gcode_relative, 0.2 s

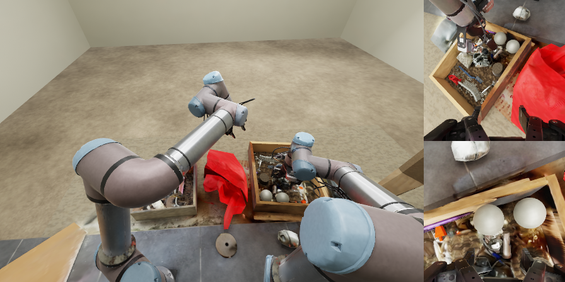R 438 -272 101, -8 3 -100, 33 94 0, 74. L 602 -35 308, -6 -42 -91, -54 78 -32, 60. Camera -47 60 922, 69 4 -72, 4 -100 -2

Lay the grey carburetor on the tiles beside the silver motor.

T1 G91 G1 X0.5 Y0.0 Z-11.1 A0.4 B1.5 C0.3 S74.3
T2 G91 G1 X0.0 Y0.0 Z0.0 A0.0 B0.0 C0.0 S59.6
